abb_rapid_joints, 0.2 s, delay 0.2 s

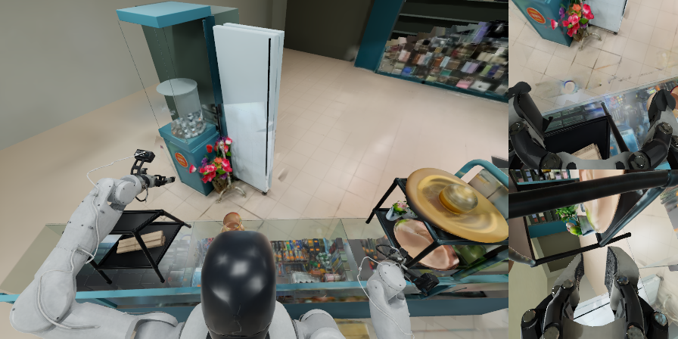R joints -130 -42 168 -134 107 43 -69, 274 -648 261, 57 -73 -39, -24 31 -92, 25. L joints 99 36 -121 -86 -35 0 -45, 563 355 432, 80 -19 -57, -24 -97 -1, 120. Camera -67 -43 1105, 70 -1 -71, -2 -100 0
T_ROB_R: MoveAbsJ [-129.7,-42.3,167.6,-134.3,106.8,42.5,-68.9], vmax, fine, tool0;
T_ROB_R: g_MoveTo 25.1;
T_ROB_L: MoveAbsJ [98.5,35.7,-120.6,-86.2,-34.5,-0.1,-45.0], vmax, fine, tool0;
T_ROB_L: g_MoveTo 120.2;

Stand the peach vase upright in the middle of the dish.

T_ROB_R: MoveAbsJ [-128.9,-42.2,165.9,-134.2,107.1,41.8,-68.6], vmax, fine, tool0;
T_ROB_R: g_MoveTo 26.0;
